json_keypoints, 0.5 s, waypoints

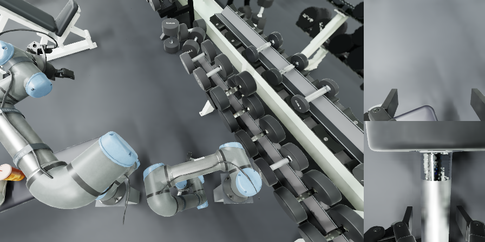R 56 -35 57, 0 0 -100, -29 -96 0, 56. L 469 518 920, 46 -1 -89, 3 -100 2, 87. Camera -123 -35 1574, 47 -1 -88, -2 -100 0
{"right": {"points": [56.3, -35.2, 176.6, 67.0, 1.3, 56.6, 44.9, -71.5, 56.6]}, "left": {"points": [414.7, 519.1, 1027.1, 471.0, 464.8, 921.4, 467.6, 572.1, 919.0]}}

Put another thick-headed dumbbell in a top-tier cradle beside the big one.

{"right": {"points": [56.7, -36.0, 171.3, 67.4, 0.5, 51.3, 45.4, -71.9, 51.2]}, "left": {"points": [414.7, 519.3, 1026.9, 471.0, 464.9, 921.3, 467.7, 572.3, 918.9]}}
